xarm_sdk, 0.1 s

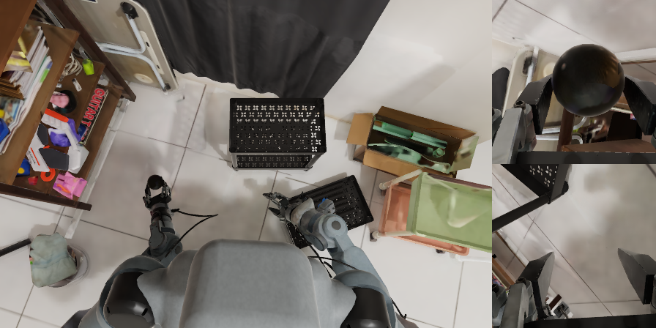R 251 -58 210, 32 57 -75, -69 -40 -60, 61. L 309 364 139, 79 34 -51, -48 86 -16, 57. Camera 108 9 1445, 22 1 -98, 6 -100 0
right.set_servo_cartesian([250.9, -58.5, 209.7, -141.4, 15.6, -47.9])
right.set_gripper_position(515)
left.set_servo_cartesian([308.9, 364.0, 139.0, -162.3, 57.5, -136.0])
left.set_gripper_position(481)

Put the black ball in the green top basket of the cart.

right.set_servo_cartesian([256.7, -36.0, 217.1, -137.2, 17.9, -45.2])
right.set_gripper_position(579)
left.set_servo_cartesian([305.5, 328.9, 149.0, -159.8, 56.8, -139.9])
left.set_gripper_position(143)
